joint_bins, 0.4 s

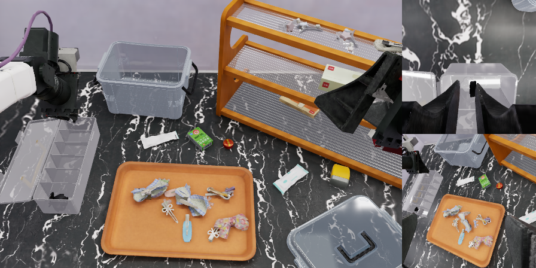R joints 5 47 63 -30 -21 27, 261 -205 362, 88 43 -21, 28 -82 -49, 92. L joints 0 120 94 -30 1 1, 506 305 79, 56 -2 -83, -2 -100 1, 15. Camera -115 -3 734, 65 0 -76, 1 -100 0

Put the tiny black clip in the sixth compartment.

128 128 128 128 128 128 255 128 127 127 129 128 129 83
